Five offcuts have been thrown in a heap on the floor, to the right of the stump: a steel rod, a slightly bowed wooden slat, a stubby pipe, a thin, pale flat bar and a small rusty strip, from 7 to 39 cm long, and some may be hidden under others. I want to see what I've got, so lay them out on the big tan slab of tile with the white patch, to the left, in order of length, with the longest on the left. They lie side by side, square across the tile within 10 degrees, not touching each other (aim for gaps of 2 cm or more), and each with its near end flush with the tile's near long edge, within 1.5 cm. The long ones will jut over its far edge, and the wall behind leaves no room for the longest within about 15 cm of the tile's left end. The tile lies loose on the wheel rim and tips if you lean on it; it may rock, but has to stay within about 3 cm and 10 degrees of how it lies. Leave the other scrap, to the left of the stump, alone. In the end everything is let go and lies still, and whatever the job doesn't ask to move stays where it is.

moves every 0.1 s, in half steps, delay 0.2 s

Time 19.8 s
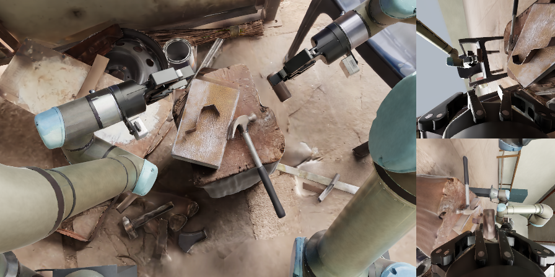C575 R529683333416526453483404477031 L487676334585524548471596504056

R435416523473502519490 L583442474496498466500
R452440518480500515490 L563458479498500474500
R479472508491500508490 L529480491498500488500
R490490504 L514490498
hold
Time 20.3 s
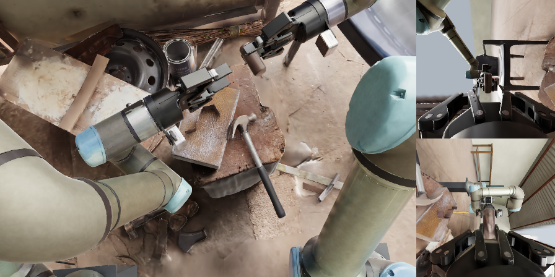C575 R513662339413501451499400499031 L507662327587500549499600501056

hold
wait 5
L505502505500508500500
L512504512500516500500
L532506523500524500500
L547508527500526502500
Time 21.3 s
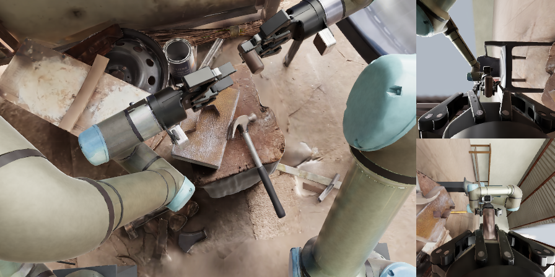C575 R513661339413500451500400500031 L509661327589499546500600500056

L555506527500516502500
L555506523500506500500
L543504515
L530504509
L513504504
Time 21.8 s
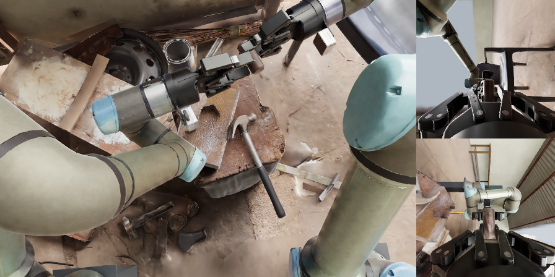C575 R513661339413500451500400500031 L519662333594499535500600501056

L508504501
L502504500500500502460
L502504500500500502460
L500502500500500502460
L500502498500500500460
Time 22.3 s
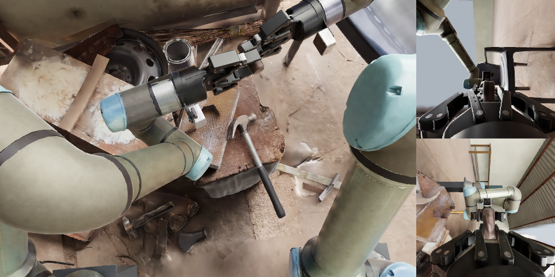C575 R513661339413500451500400500031 L522662334594500535500600501048

L500500498500500500470
L500498498500500500470
L500500500500500500470
hold
hold
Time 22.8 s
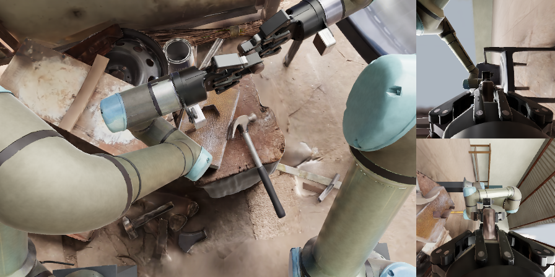C575 R513661339413500451500400500031 L522662334594500535500600500030

hold
R502500500500500500520
R502500502500500500520
R502500502500500500520
R502500502500500500513
R515500508 L491502495
R531502515500500498500 L480502489
